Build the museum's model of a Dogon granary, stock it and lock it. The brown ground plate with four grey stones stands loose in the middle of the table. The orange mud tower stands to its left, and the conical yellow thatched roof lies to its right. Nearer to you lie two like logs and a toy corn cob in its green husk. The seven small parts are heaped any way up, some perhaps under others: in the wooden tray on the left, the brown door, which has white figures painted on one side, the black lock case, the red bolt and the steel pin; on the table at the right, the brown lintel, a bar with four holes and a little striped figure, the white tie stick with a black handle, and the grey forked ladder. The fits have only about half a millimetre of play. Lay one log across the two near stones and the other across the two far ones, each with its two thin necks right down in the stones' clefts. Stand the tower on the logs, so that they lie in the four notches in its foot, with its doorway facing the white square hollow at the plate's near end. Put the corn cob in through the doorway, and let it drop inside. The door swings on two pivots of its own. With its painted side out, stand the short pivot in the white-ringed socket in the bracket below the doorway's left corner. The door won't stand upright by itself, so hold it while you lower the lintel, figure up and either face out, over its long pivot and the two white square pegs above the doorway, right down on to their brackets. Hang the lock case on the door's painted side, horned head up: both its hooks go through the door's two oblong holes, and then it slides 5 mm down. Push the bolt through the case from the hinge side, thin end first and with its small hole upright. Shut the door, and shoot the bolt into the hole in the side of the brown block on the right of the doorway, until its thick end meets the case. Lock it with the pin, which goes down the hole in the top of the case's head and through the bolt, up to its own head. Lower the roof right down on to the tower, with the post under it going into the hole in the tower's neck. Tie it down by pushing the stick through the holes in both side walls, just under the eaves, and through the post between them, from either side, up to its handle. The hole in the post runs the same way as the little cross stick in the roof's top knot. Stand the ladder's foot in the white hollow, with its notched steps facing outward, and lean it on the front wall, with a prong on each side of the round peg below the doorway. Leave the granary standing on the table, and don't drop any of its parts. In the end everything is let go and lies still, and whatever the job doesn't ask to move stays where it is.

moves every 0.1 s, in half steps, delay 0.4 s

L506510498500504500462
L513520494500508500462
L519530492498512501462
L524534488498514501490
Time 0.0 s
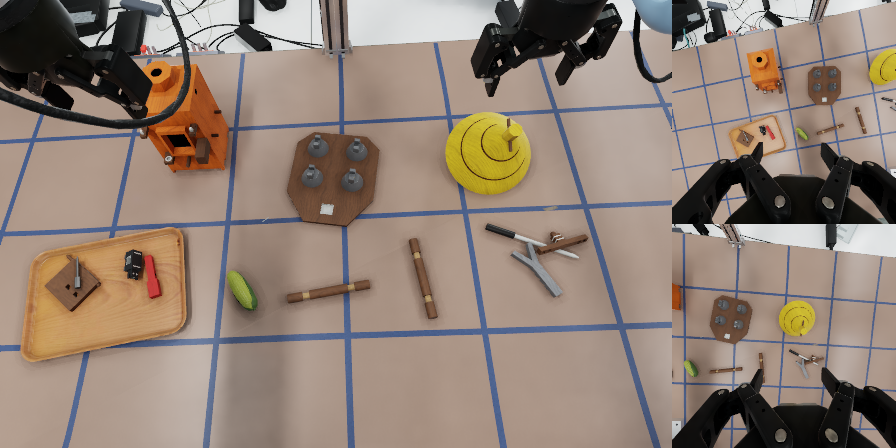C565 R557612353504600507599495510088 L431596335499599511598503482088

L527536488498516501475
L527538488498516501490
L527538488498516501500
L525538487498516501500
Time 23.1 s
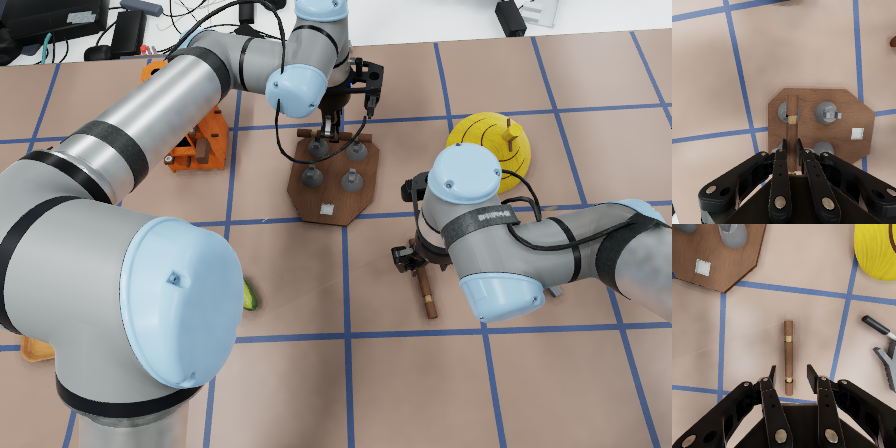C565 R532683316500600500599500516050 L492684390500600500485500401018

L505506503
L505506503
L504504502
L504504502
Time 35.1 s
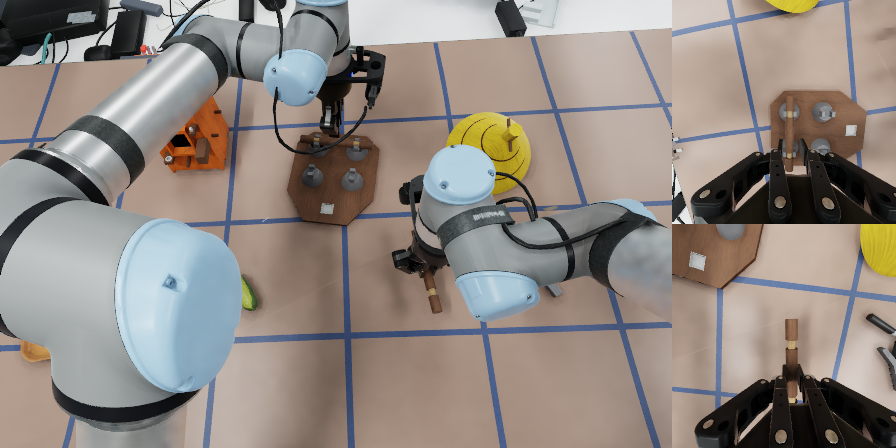C565 R532685316500600498599500516018 L493678391500600500484500401030

hold
hold
hold
hold
hold
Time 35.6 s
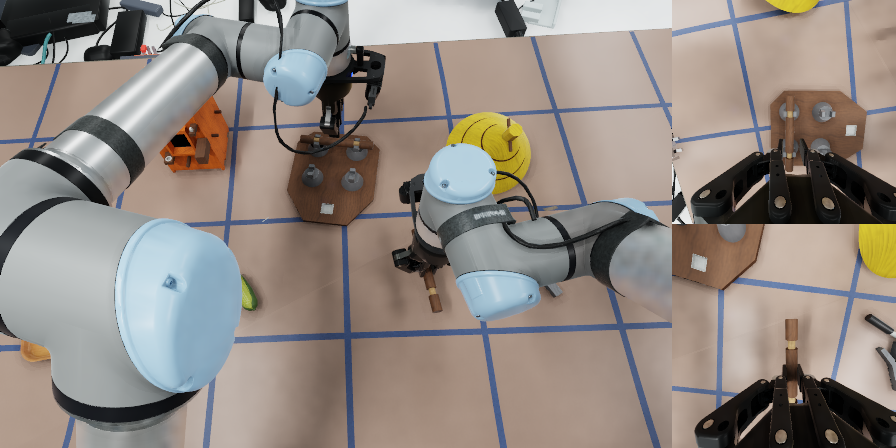C565 R532685316500600499599500516018 L493678391500600500484500401030

hold
R495500507500496500490 L490492501500502500540
R492498512500492500490 L483484501500504500540
R487498519500488500490 L474476503500506500540
R485498523500486500490 L469466503500506500540
R484498524500484500490 L467460504502508499540
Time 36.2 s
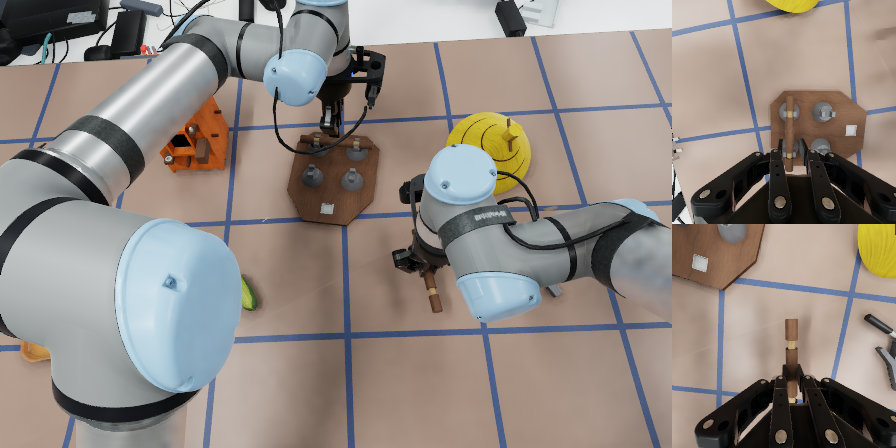C565 R532685316500600499599500516018 L493678391500600500484500401030

R484498524500484500490 L464458504502508499527
R482498523500484500490 L464458504502508499514
R484498521500484500490 L467460504502508499515
R482498523499484498490 L467460504500508500506
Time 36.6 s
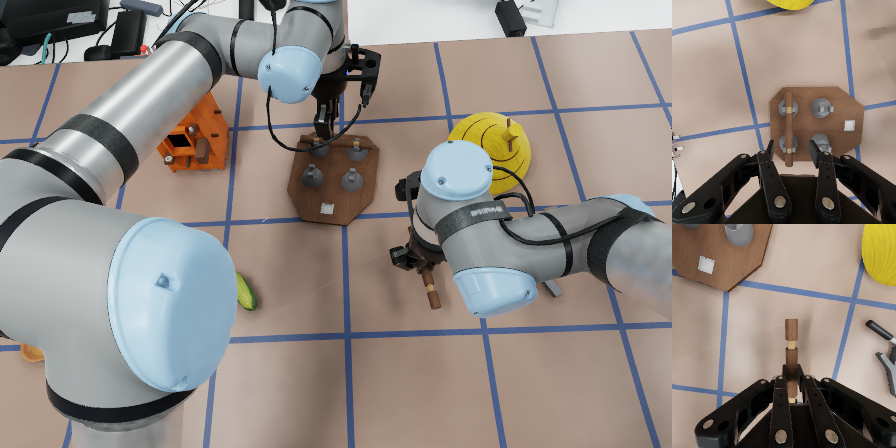C565 R531684318500600499598500520018 L490677391500600499482499402064

R482498523499484498490 L467462504500508500500
R484498524499484498490 L464462504500508500500
R482498525498484501490 L463460505503508500500
R482498525498484501490 L463458505503508500500
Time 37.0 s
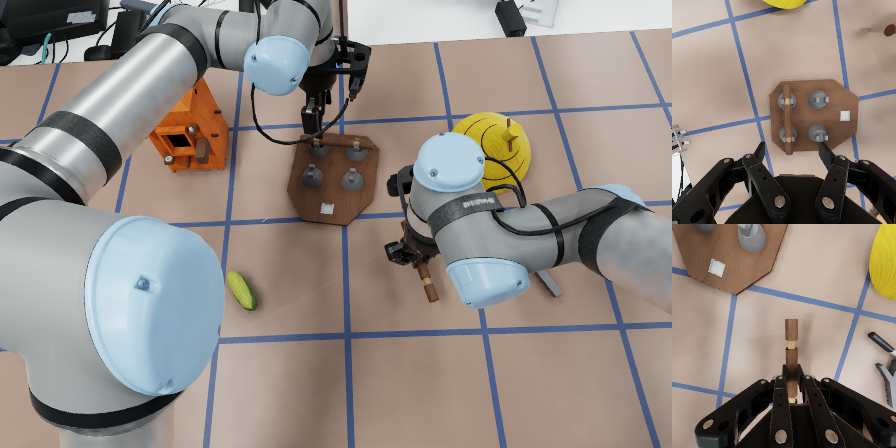C565 R529684320500600500597500526018 L486673391501600499479500402084

R481498524498482501490 L463458505503510500500
R481498524500482500490 L463460502500510500500
R482498523500484500490 L466462503500508500500
R482498523499484498490 L463462502500508500500
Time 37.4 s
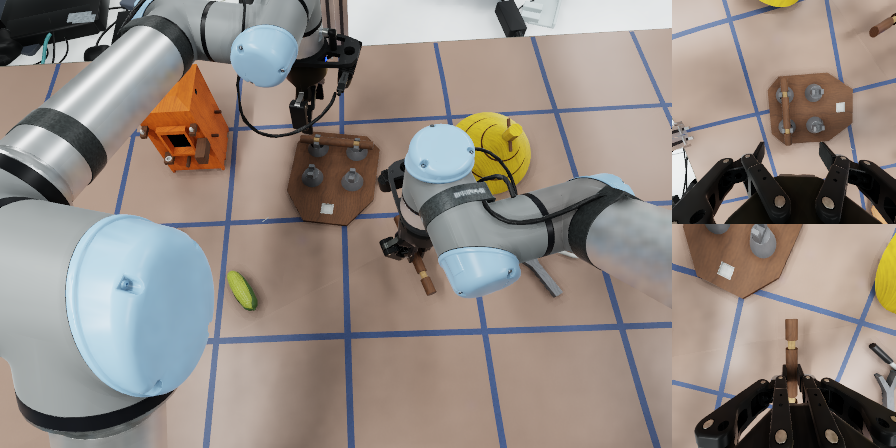C565 R527683323501600500595500532018 L482669391501600499476499403084

R482498523499484498490 L464462504502508499500
R481498524499484498490 L463460505503508500500
R481498524500484500490 L461460504503510500500
R482498525500484500490 L460462502500510500500
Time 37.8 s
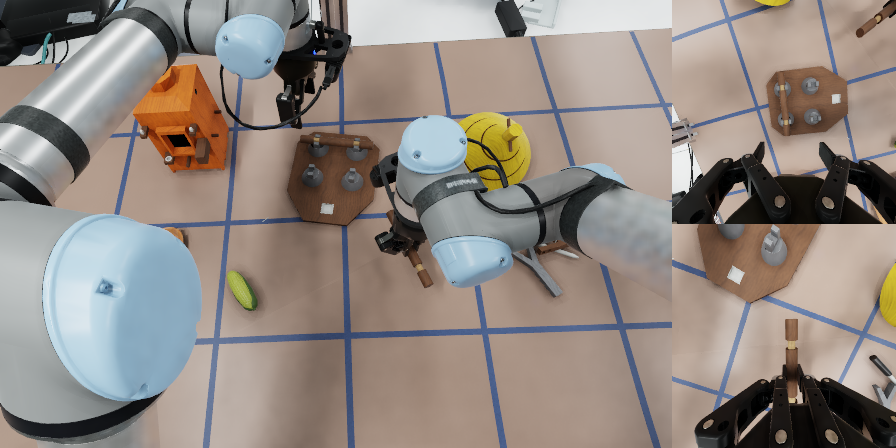C565 R525683326500600500592500539018 L477665392500600499472499404084

R482498525500482500490 L460462502500510500500
R481498527498482501490 L460462502500510500500
R481498524497484500490 L463462502502508499500
R481498524497484500490 L464462504503508500500
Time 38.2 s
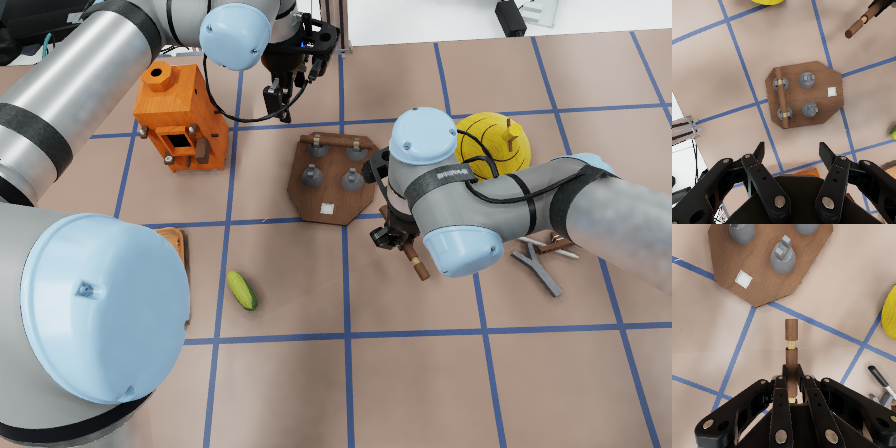C565 R522682329501600500590500545018 L473661392500600500469500405084

R481498524499484498490 L463462502503508500500
R481498524500484500490 L462464501502508499500
R481498524500484500490 L460466502500510500500
R481498527500482500490 L457466502500510500500
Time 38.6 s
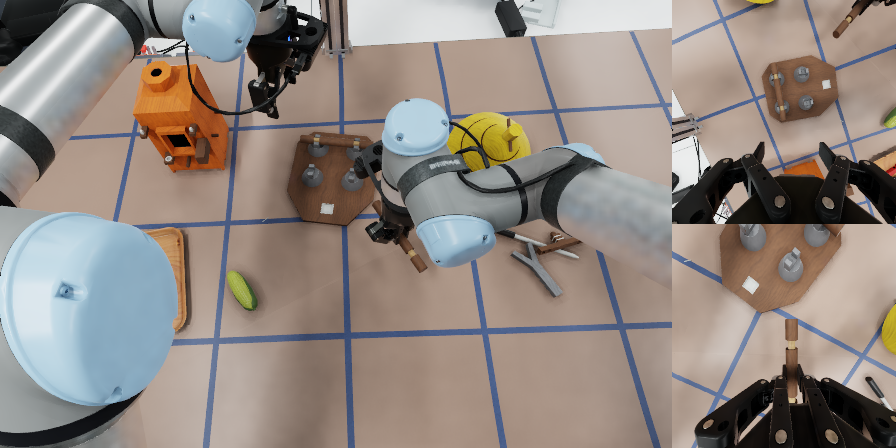C565 R520682332501600500586500551018 L468658392500600499465499406084

R481498527500482500490 L459466503500510500500
R481498527499482498490 L459462503503510500500
R481500524499484498490 L461464504503508500500
R481500524499484498490 L461464504503508500500
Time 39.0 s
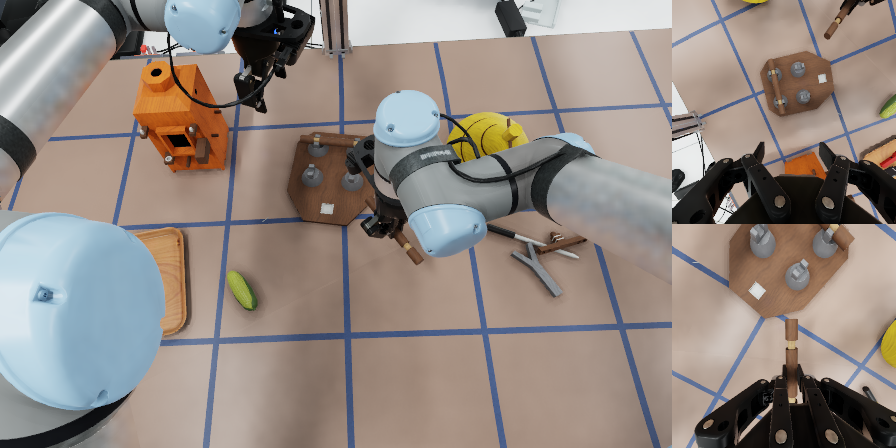C565 R518681335501600500583500556018 L464654392500600499462500407084

R481500524497484500490 L460468502500510500500
R481498524498484501490 L459468501500510500500
R481498527498484501490 L457468502500510500500
R481498527500484500490 L457464502502510499500
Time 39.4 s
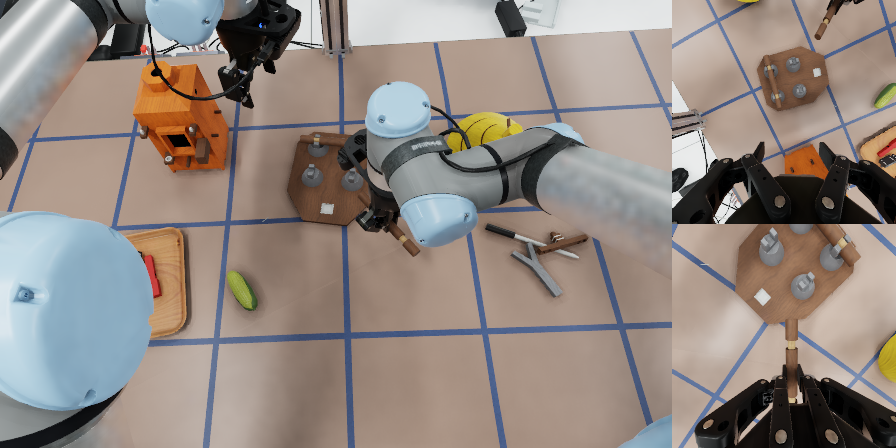C565 R516681338501600500579499562018 L459651393500600500458500409084

R479498528500484500490 L457464502503510500500
R478498526500482500490 L456466503503510500500
R481498524499484498490 L460468502503510500500
R481498524499484498490 L460470502500510500500
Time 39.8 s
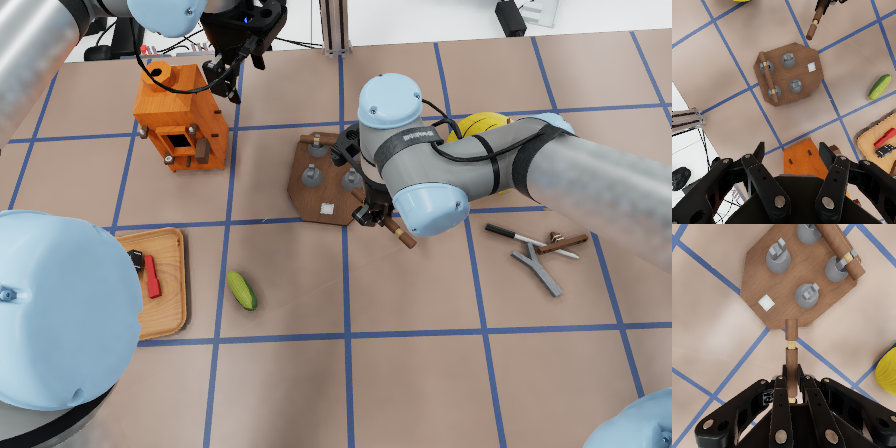C565 R514680341501600500574500567018 L454648393500600499455499411084

R481500524499484498490 L459472501500510500500
R482500525499484498490 L457470502500510500500
R481500527500484500490 L456468503500510500500
R481498527500482500490 L456468503503510500500
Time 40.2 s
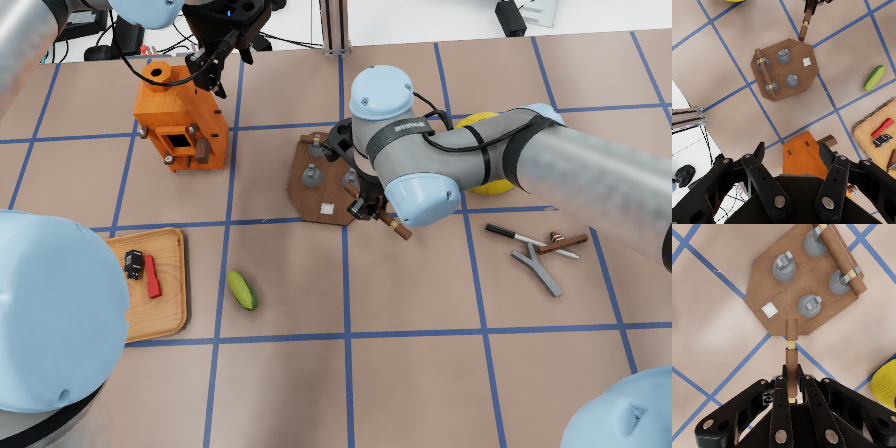C565 R511680344501600500570499572018 L449645393500600500451500413084

R481498527498482501490 L454468504503510500500
R478498526498482501490 L454468504503510500500
R479498525497484500490 L457470502501510502500
R479500525499484498490 L457472502500510500500
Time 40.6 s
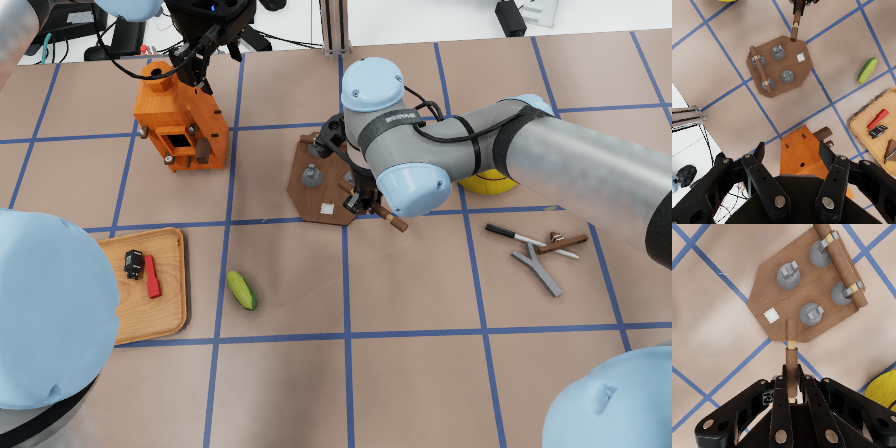C565 R509679347501600500565499576018 L444642393500600499448499415084

R479500525499484498490 L456472503500510500500
R479500525499484498490 L456472503500510500500
R481498527500484500490 L454472504502510499500
R481498527500484500490 L454472504503510500500
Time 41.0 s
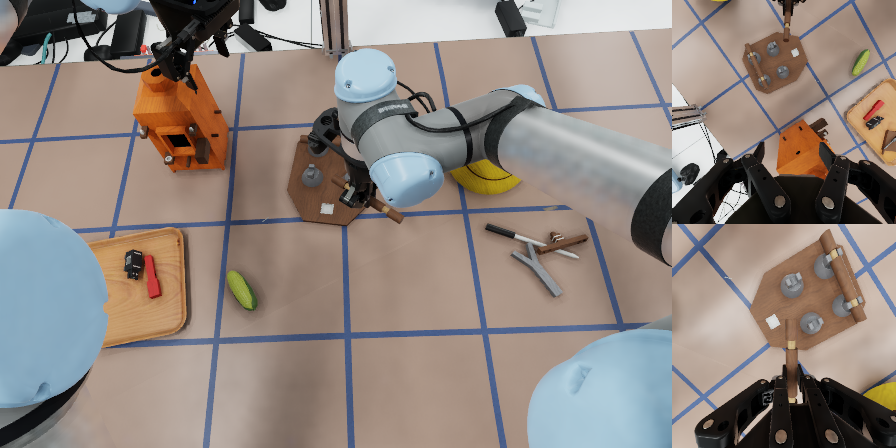C565 R506679350501600500559500581018 L439640393500600499444500417084

R481498527500482500490 L454472504503510500500
R481498527500482500490 L454472504503510500500
R481500524499484498490 L456474503501510502500
R481500524499484498490 L456476503500510500500
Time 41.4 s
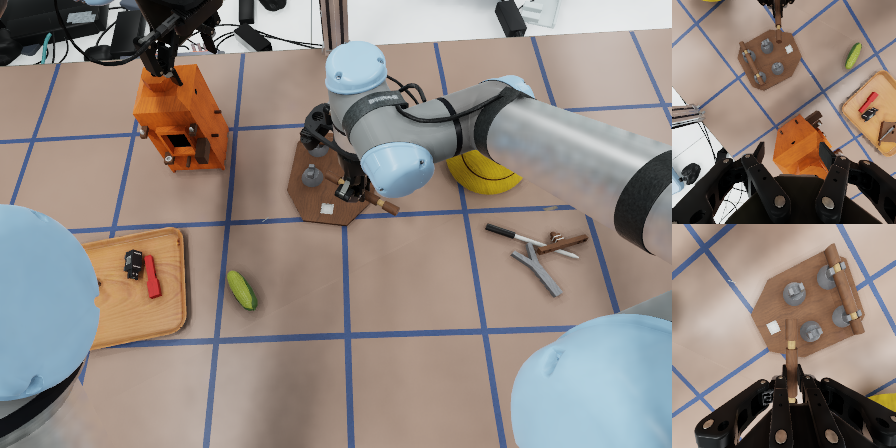C565 R504678353501600500554499584018 L434637394500600499441499419084

R481500524497484500490 L454476504500510500500
R479500525497484500490 L454476504500510500500
R481500527497484500490 L453478506503510500500
R481498527500484500490 L451478504503510500500
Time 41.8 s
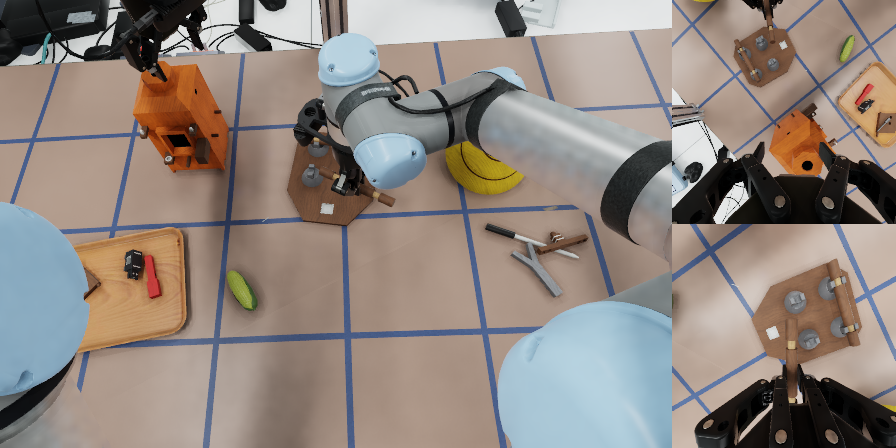C565 R502678356501600500548499588018 L429635394500600499438500422084

R481498527500482500490 L451478504503510500500
R479498525500482500490 L451476504503510500500
R481500524500484500490 L456478503500510500500
R479500528499482498490 L466482503500508500500
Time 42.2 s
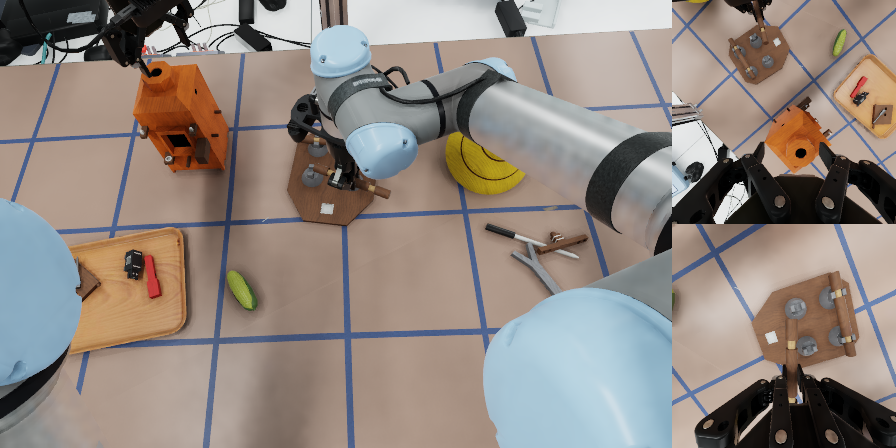C565 R499678359502600500542500591018 L423633394500600499434499424084

R476500531499480498490 L478484502
R474498535499478498490 L487490503
R473498536499478498490 L494494502
R474498535499478498490 L496496501
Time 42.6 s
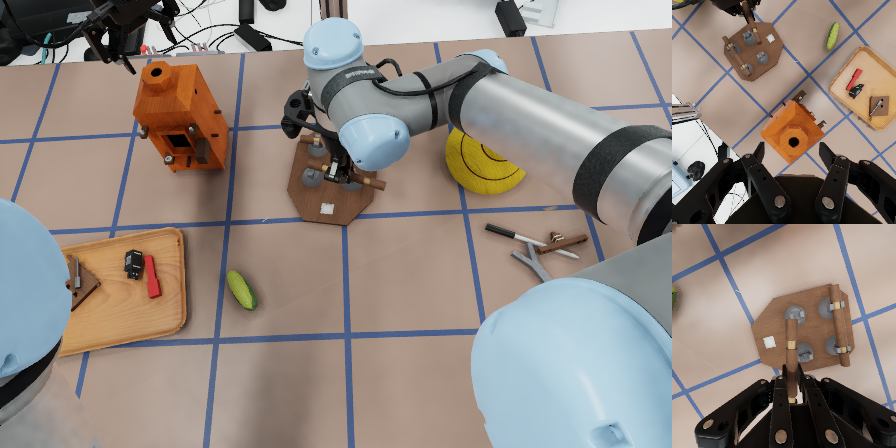C565 R497677362502600500536499593018 L418632395500600499431500427084

R477500532497480500490
R482508525498484501490
R487516519498488501490
R489524512500492500490
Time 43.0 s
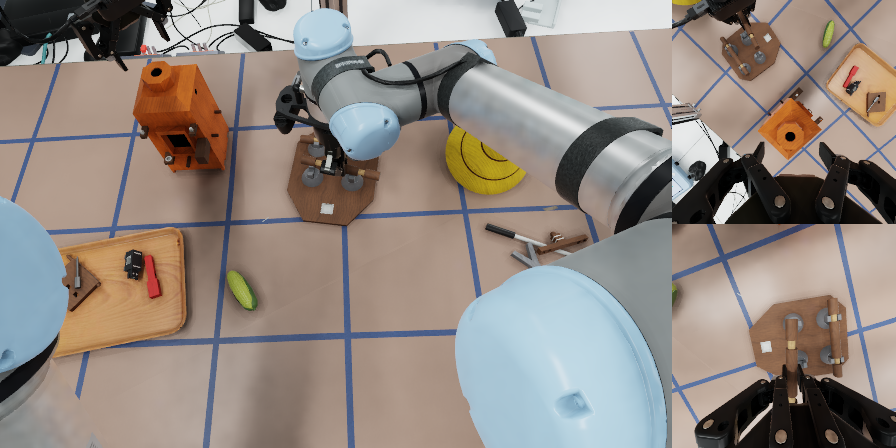C565 R494676366502600500528499596018 L416630395500600499430500428084

R492526509500494500490
R494526508
R495524507500496500490
R497524505
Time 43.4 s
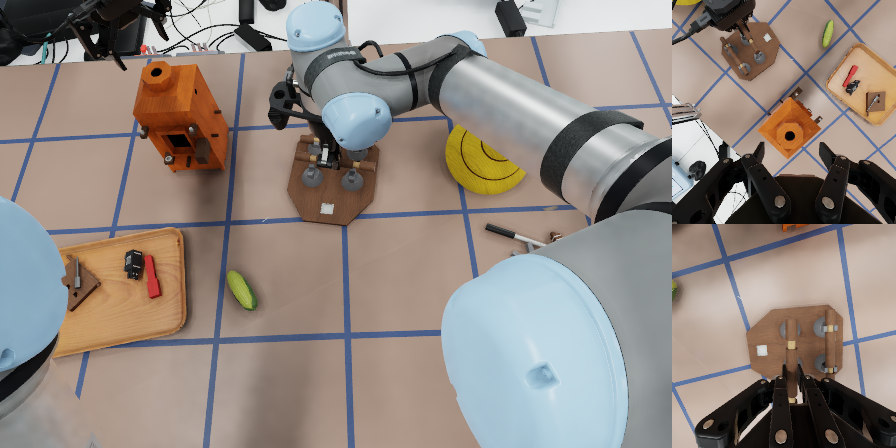C565 R492677369502600500521500598018 L415630395500600499430500429084

R497522505499496498490
R497520505
R497518505
R498516504
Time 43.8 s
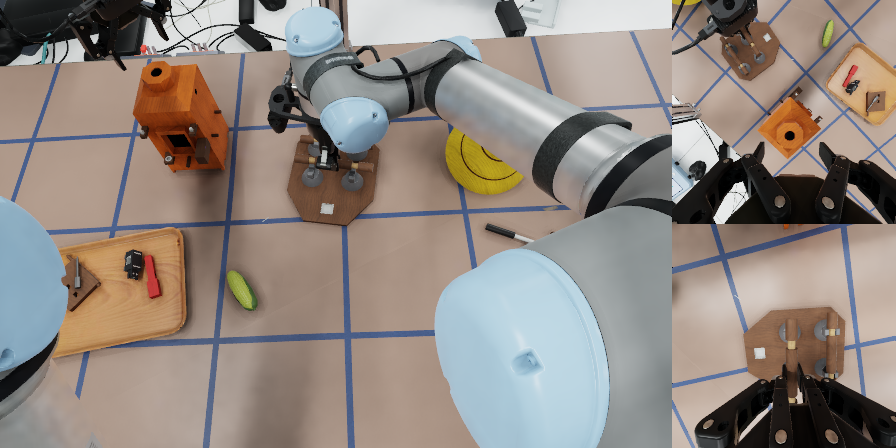C565 R491679370502600500519500598018 L415630395500600499430500429084

R498516504500496500490
R498514504
R498514504
R498514501
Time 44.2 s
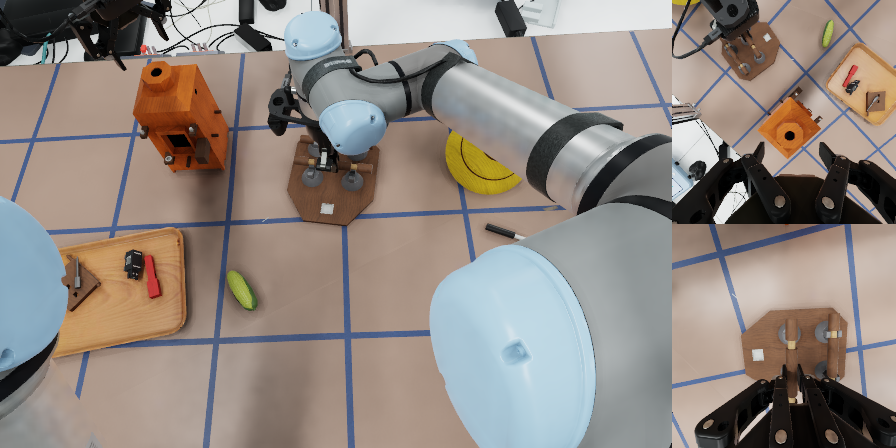C565 R491682371502600500518500598018 L415630395500600499430500429084

R498514501
R500514500
R500514500
R498514501
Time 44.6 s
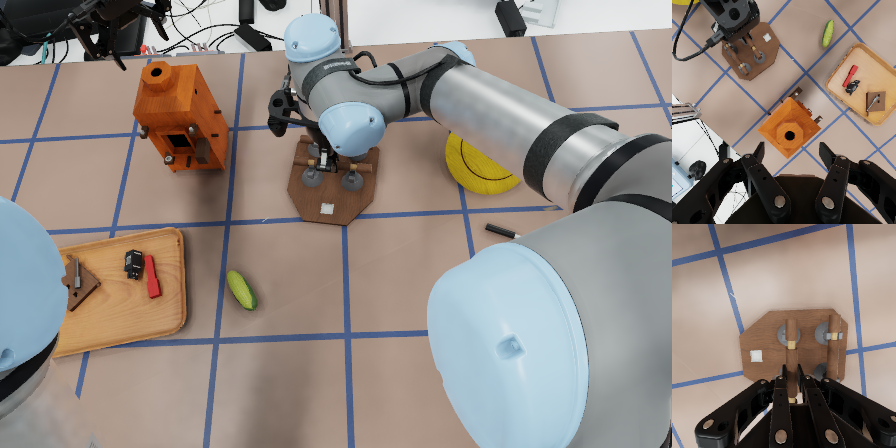C565 R490683371502600500517499599018 L415630395500600499430500429084

R498514501
R498514501
R498512501497498500490
R498512501
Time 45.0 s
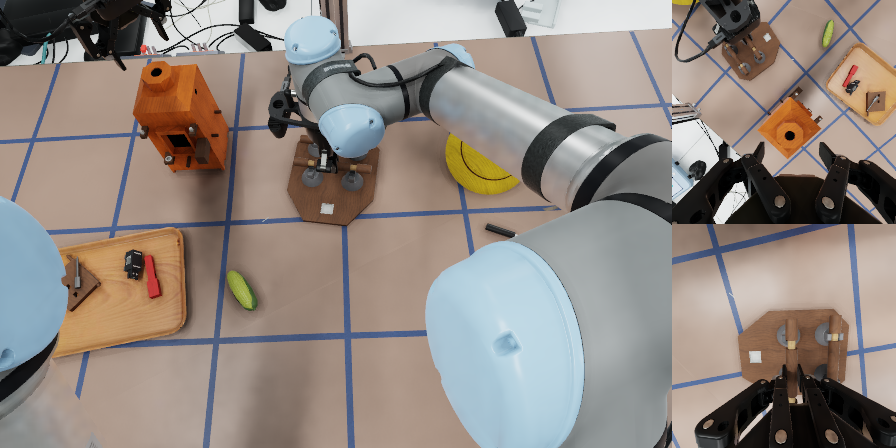C565 R490684372502600500517499599018 L415630395500600499430500429084

R498510501
R500508500
R500506500
R500504500
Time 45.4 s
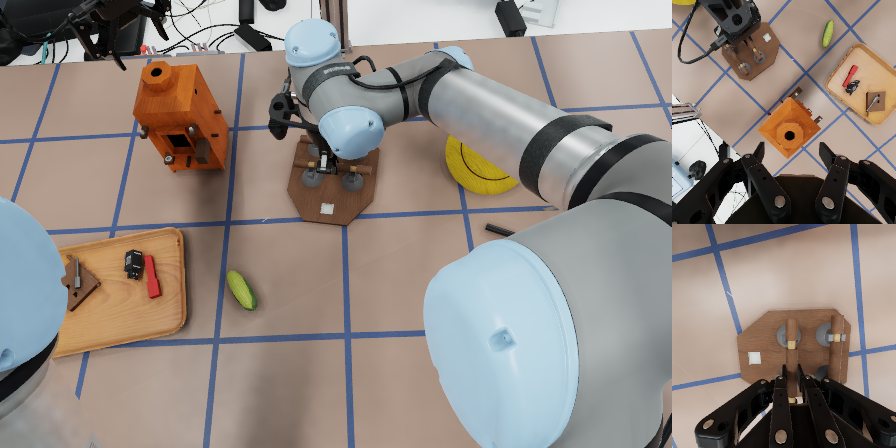C565 R490685372502600500517499599018 L415630395500600499430500429084

hold
hold
hold
hold
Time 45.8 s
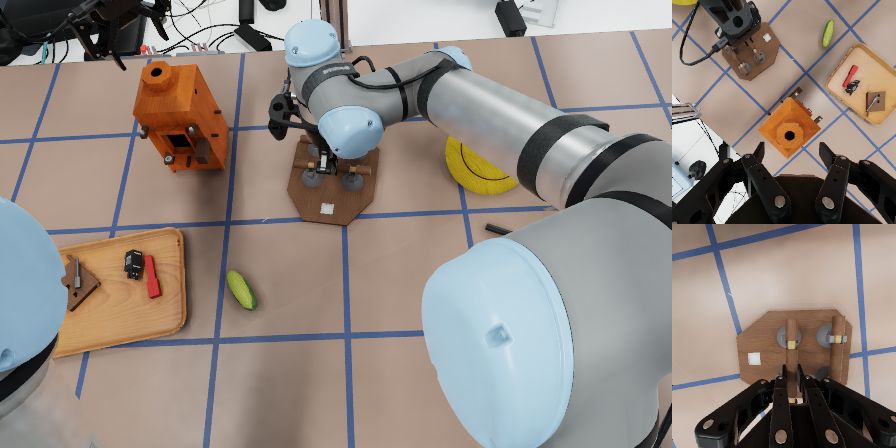C565 R490685372502600500516500599018 L415630395500600499430500429084

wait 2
R497500500
R493502498500498503490
R493504498
R494508499
R497510500
R499512498
R500512497
R502512499
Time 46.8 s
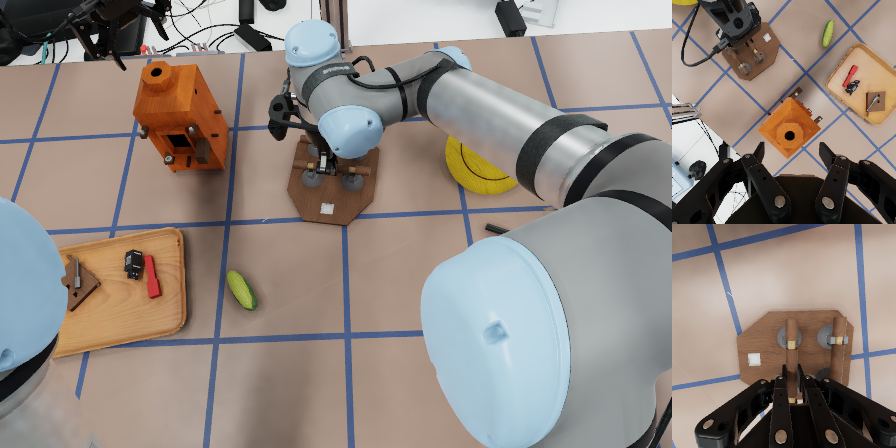C565 R490686372502600499515501599018 L415630395500600499430500429084

R502510499
R500510500
R500510500
R500510500
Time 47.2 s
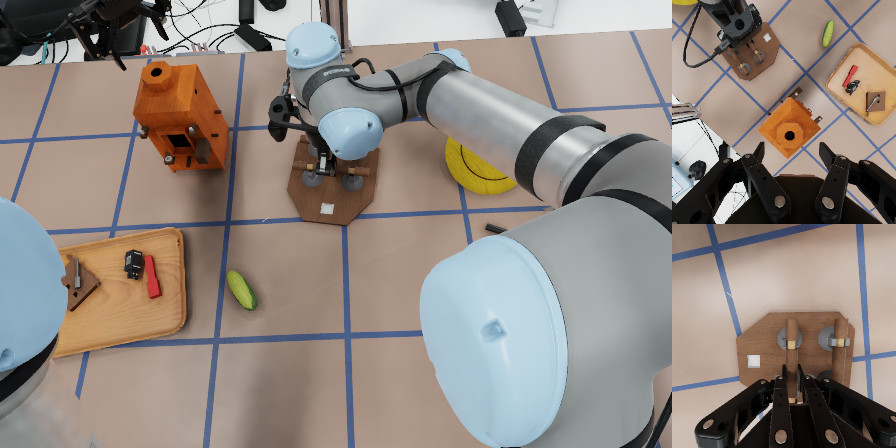C565 R489687372501600499515501599018 L415630395500600499430500429084

R500510500
R500510497
R500510497
R500510497
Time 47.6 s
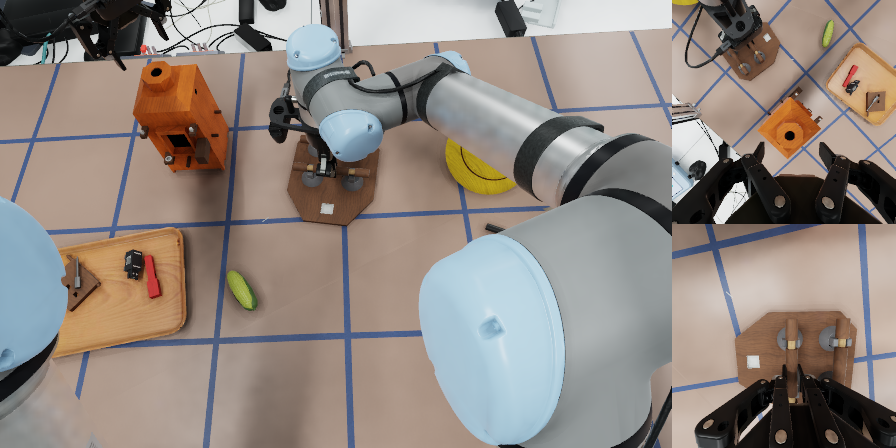C565 R489688372501600499515501599018 L415630395500600499430500429084

R502510499
R500508500
R500506500
hold
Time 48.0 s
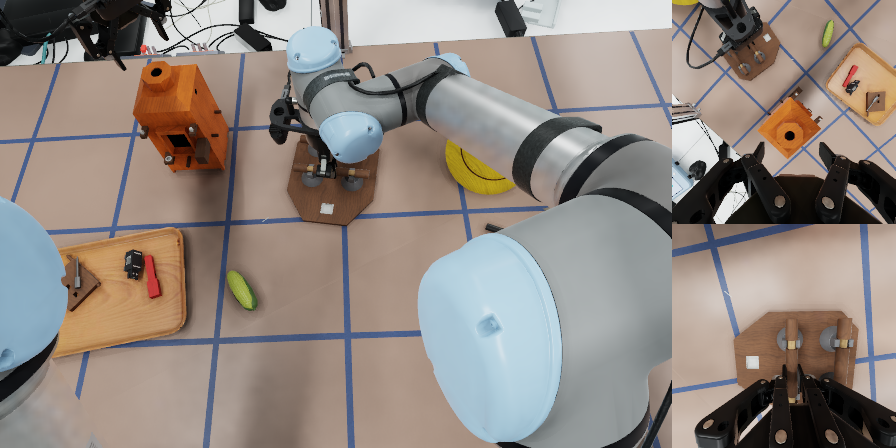C565 R489689372501600499515501599018 L415630395500600499430500429084

hold
hold
hold
R500502500500500500514
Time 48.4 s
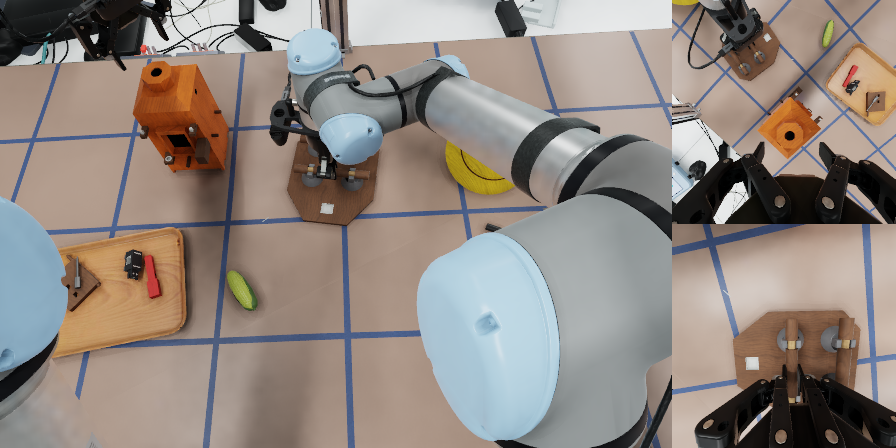C565 R489690372501600499515501599018 L415630395500600499430500429084

R500502500500500500512
R502502499500500500512
R502502499500500500512
R502500499500500500505
hold
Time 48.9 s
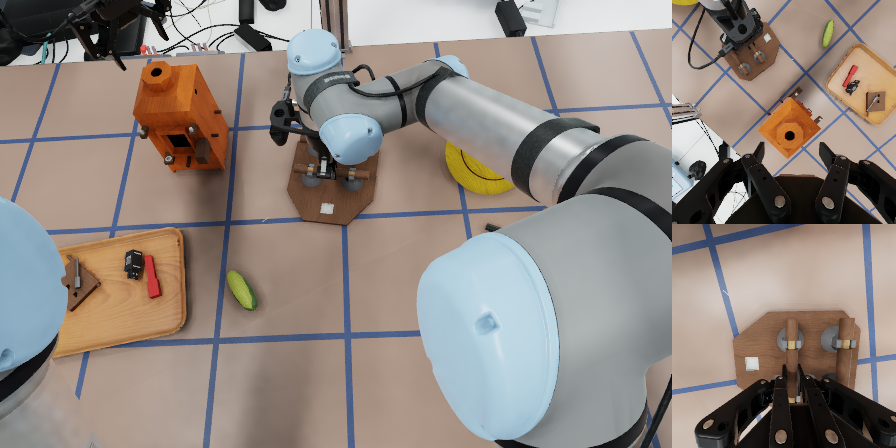C565 R489690372501600499515501599018 L415630395500600499430500429084

hold
hold
hold
hold
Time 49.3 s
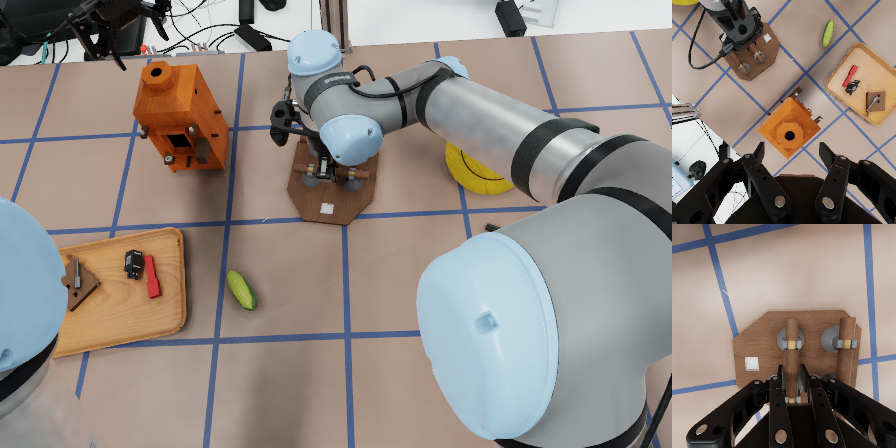C565 R489690372501600499515501599030 L415630395500600499430500429084

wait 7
R500490500 L501512502500500500484
R497478500 L501524502500500500484
R497468500 L501536502500500500484
R498460501 L503546500
R497462500 L502544499500500500495
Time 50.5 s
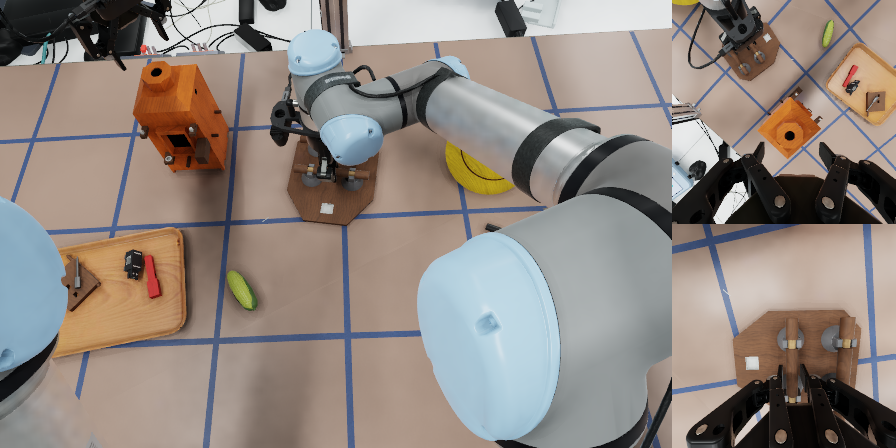C565 R489690371501600499515501599030 L415630395500600499430500429084

R497460500 L502544499
R499456498 L500542500
R499454498 L500542500
R499452498 L500542500
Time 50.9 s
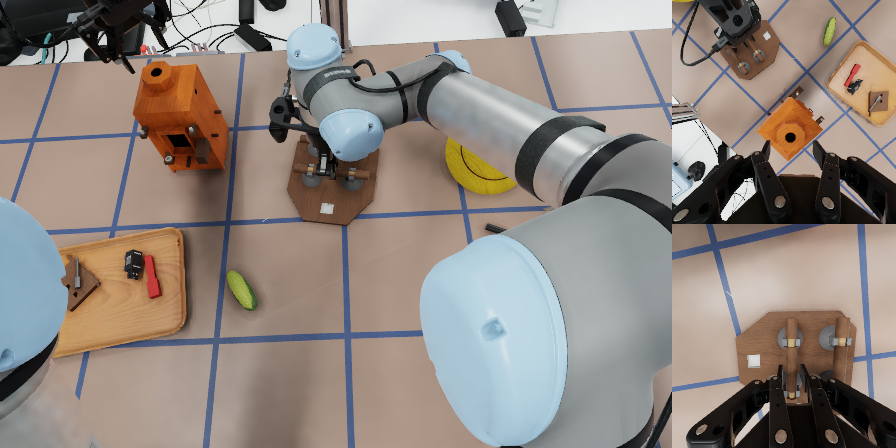C565 R489687372501600499515501599030 L415633395500600500430500429068

R497460500 L500536500
R497472500 L500536500
R497482500 L500534500
R497490500 L500528500
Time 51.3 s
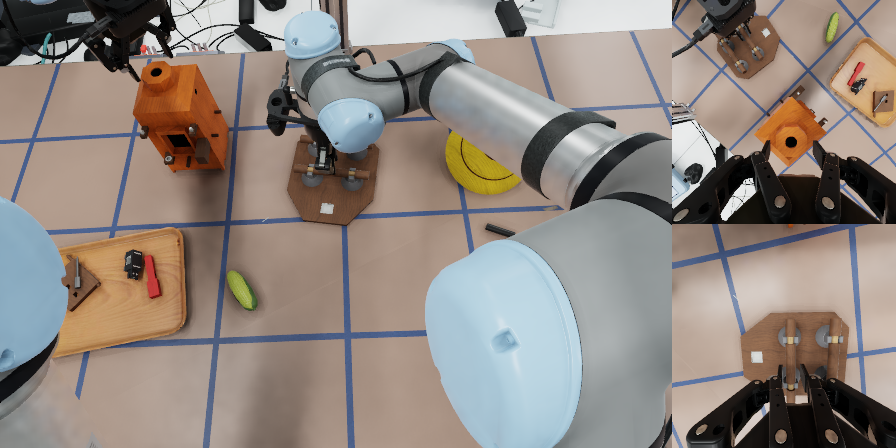C565 R489682372501600499515501599030 L416637395500600500430500429068

R499496498 L500520500
R500498500 L500514500
L500510500
L500508500500500500460
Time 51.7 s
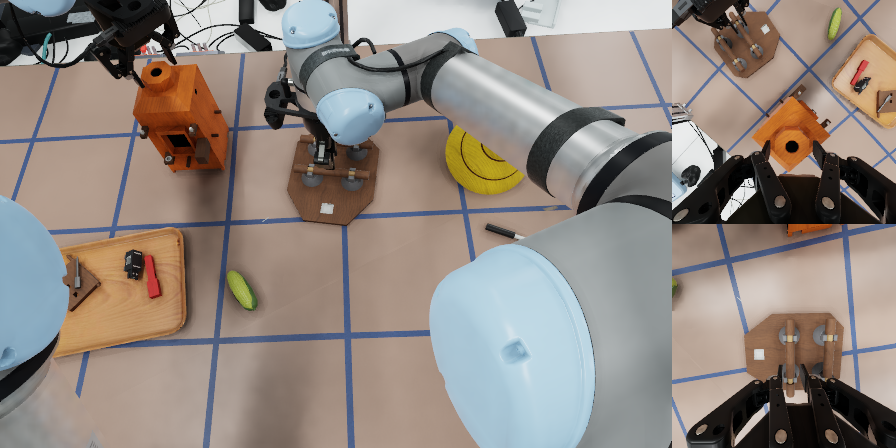C565 R489678372501600499515501599030 L416641395500600500430500429068

L500506500500500500460
L500506500500500500460
L500504500
L500502500500500500460
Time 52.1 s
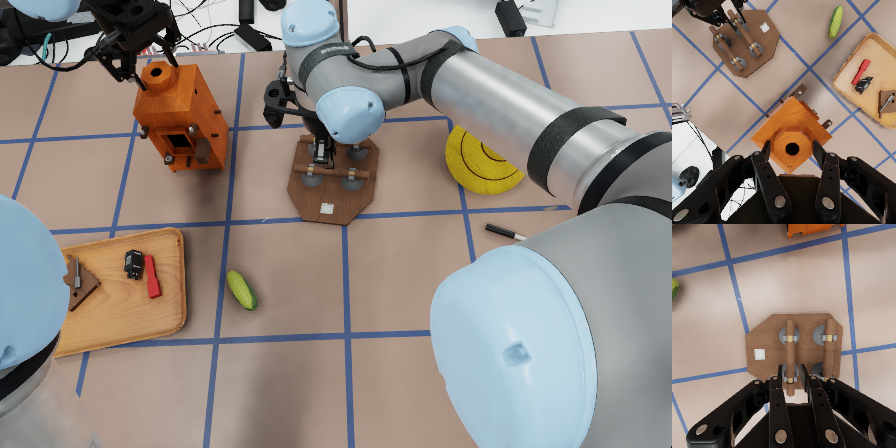C565 R489677372501600499515501599030 L416643395500600500430500429068

L502502499500500500460
L502502499500500500460
L500502497500500500460
hold
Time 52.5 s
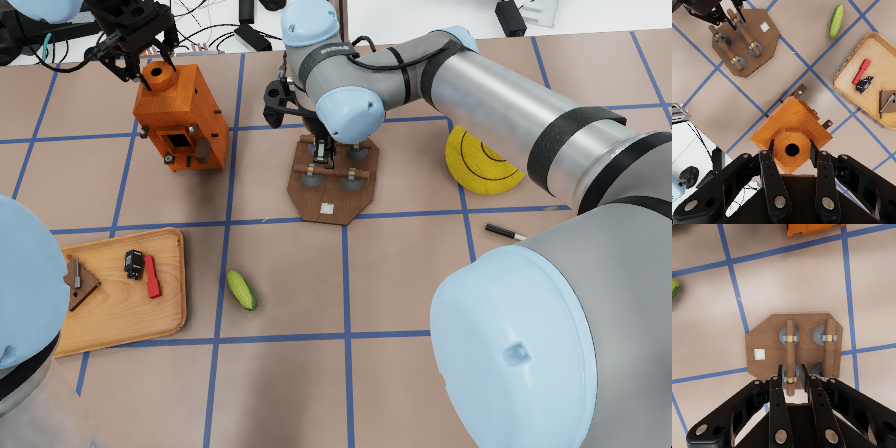C565 R489677372501600499515501599030 L416643395500600500430500429053

hold
hold
hold
hold
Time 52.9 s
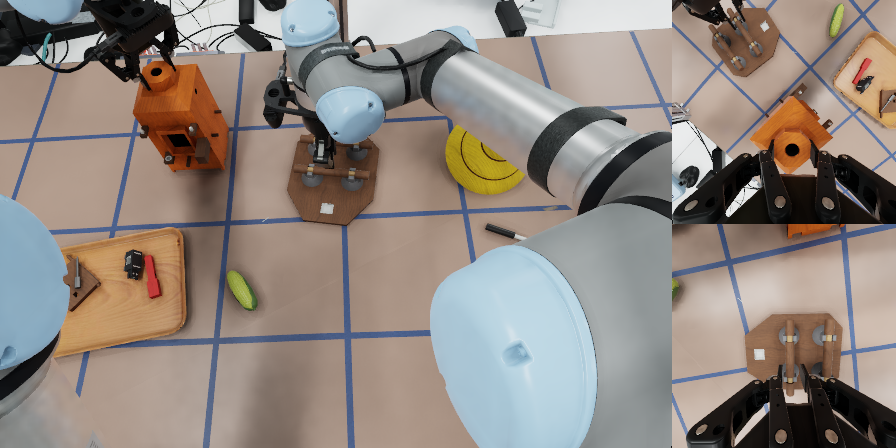C565 R489677372501600499515501599030 L415643395500600501430500429053

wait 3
L502492499
L502482499
L502474499
L500468500
L501464502
L501464502
L501466502
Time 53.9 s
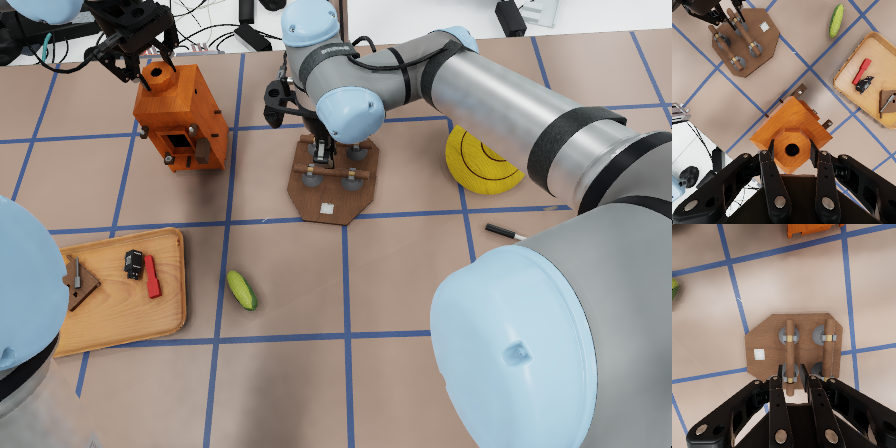C565 R489677372501600499515501599030 L416643395500600500430500429053

L501468502
L500468500
L498470501
L498470501
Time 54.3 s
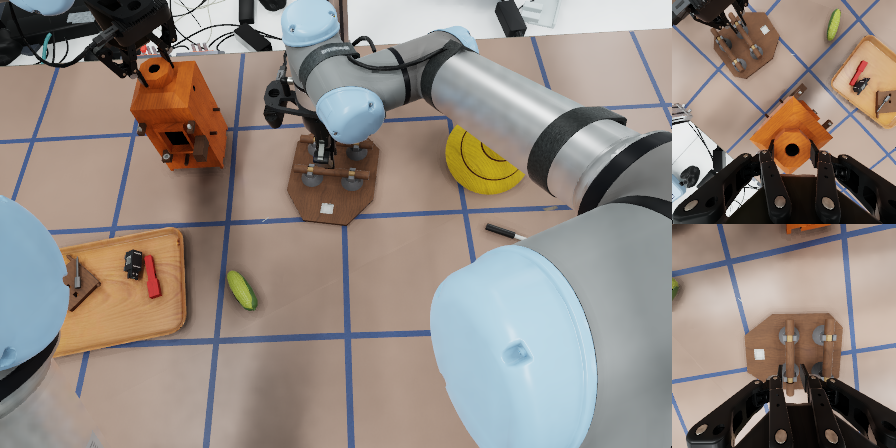C565 R489677372501600499515501599030 L416640395500600500430500429053

L498470501
L498472501
L500472500
L500474500
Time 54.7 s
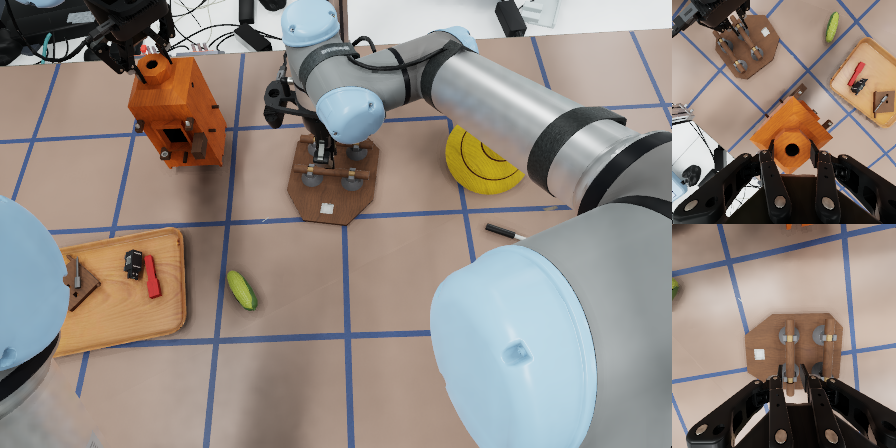C565 R489677372501600499515501599030 L416638395500600499430499429053

L500474500
L498476501
L498478501
L498478501
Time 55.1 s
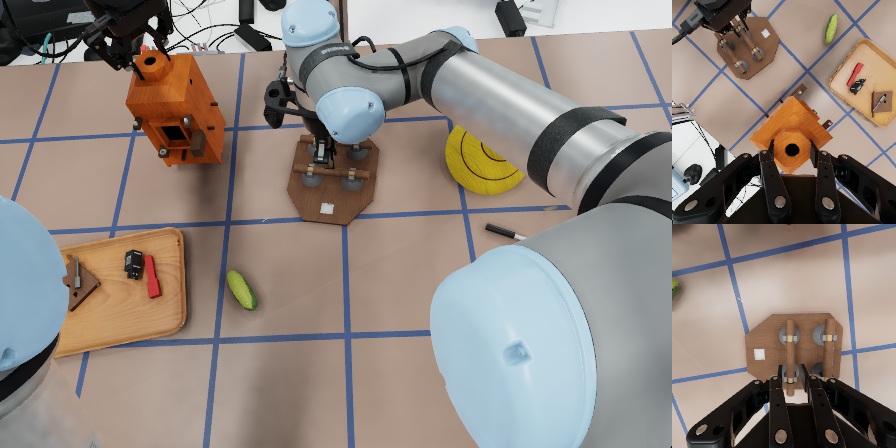C565 R489677372501600499515501599030 L416636395500600499430499429053

L500478500
L500478500
L500478500
L498478501
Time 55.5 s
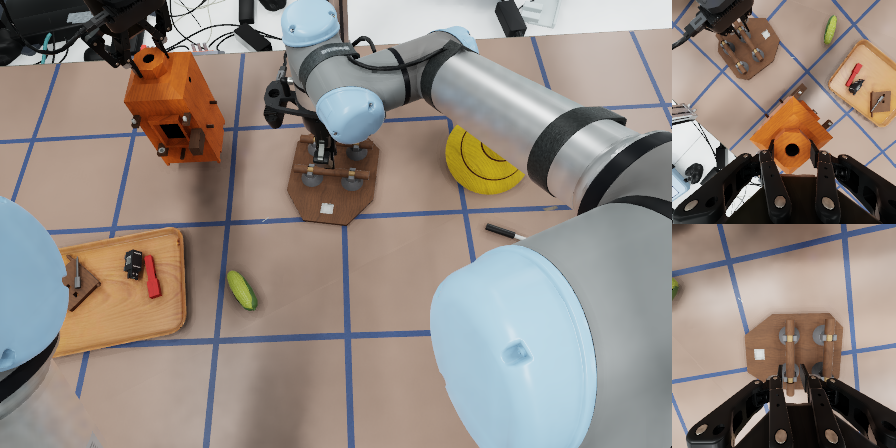C565 R489677372501600499515501599030 L416635395500600499430499429053

L500478503
L500478503
L500480500
L500482500
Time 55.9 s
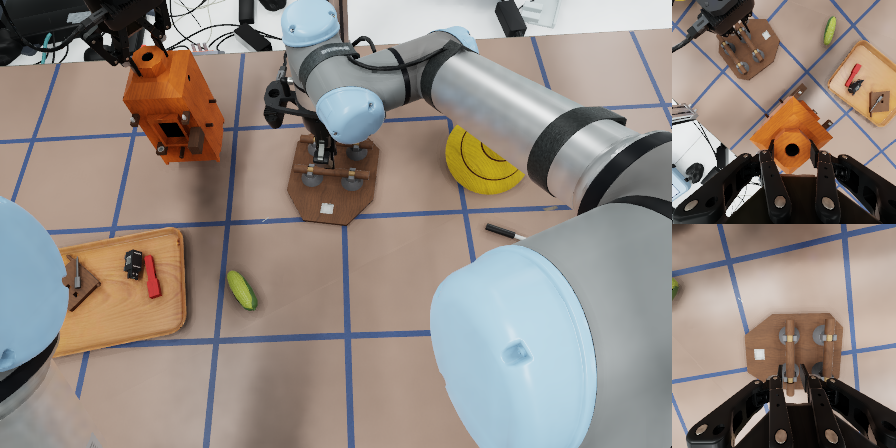C565 R489677372501600499515501599030 L416634395500600499430499429053

L500486500
L500486500
L500486500
L500488500
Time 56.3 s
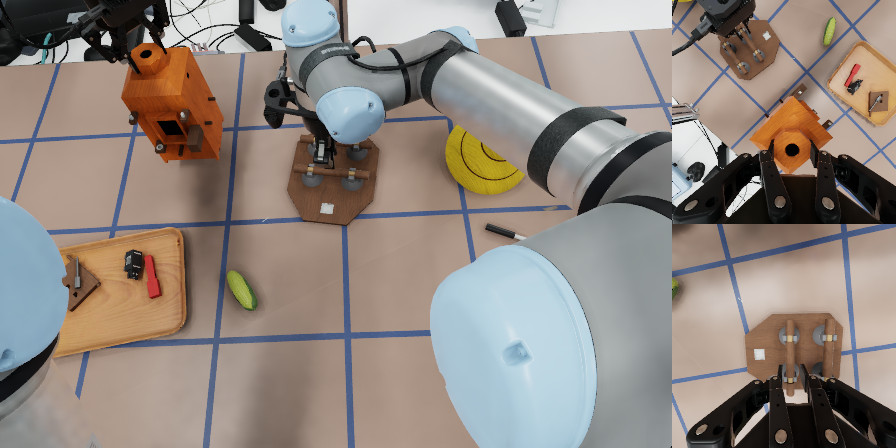C565 R489677372501600499515501599030 L416633395500600500430500429053

L500488500
L500490500
L500494500
hold
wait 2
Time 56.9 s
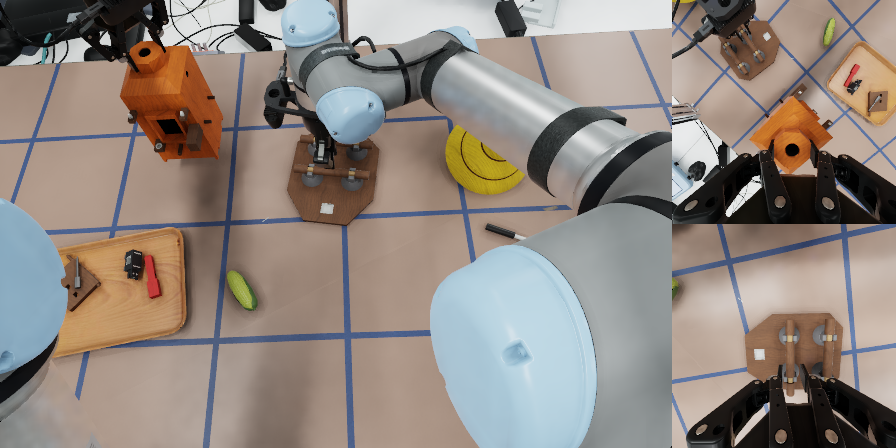C565 R489677372501600499515501599030 L416631395500600500430500429053

hold
hold
R499500490 L512502498
R499500480 L523500496
